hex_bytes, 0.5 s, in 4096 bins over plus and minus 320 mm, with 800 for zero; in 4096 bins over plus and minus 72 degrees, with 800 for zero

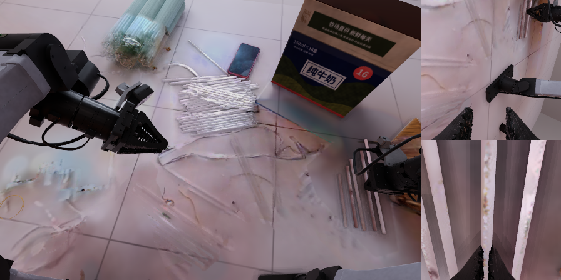R 447 555 126, 0 100 0, 99 0 -15, 6. L -93 369 161, 80 58 -15, 57 -81 -8, 28. Camera 570, 2 90 43, 100 -2 0

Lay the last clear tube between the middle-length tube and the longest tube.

8027FE7FF7FF8007FCFFA800800800800800800B29
